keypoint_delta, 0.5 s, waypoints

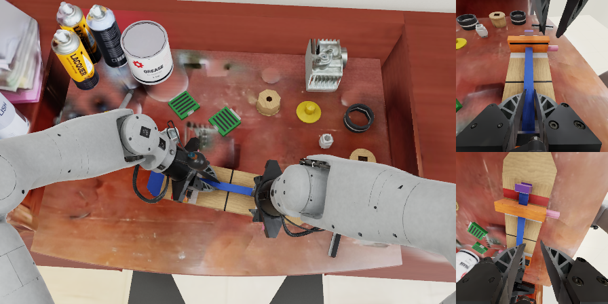R 54 870 238, -34 92 18, -4 18 -98, 34. L -27 928 296, 64 75 -14, -21 0 -98, 18. Camera 972, 0 93 38, 100 0 0

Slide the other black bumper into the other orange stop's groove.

R549498486554503524497500532 L500500500503500517496500482
